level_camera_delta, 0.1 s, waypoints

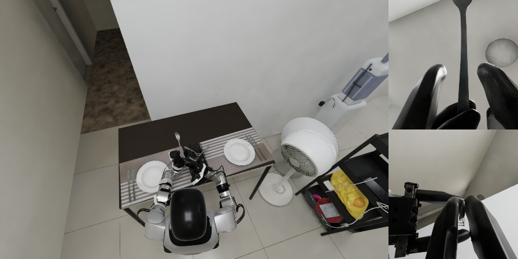R -71 776 411, -84 -49 23, 49 -87 -2, 2. L -83 766 457, 30 -92 26, -81 -39 -44, 32. Camera 1061, -2 79 62, 100 3 0

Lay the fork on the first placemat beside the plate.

R500500500498500500498 L498498500500500499468
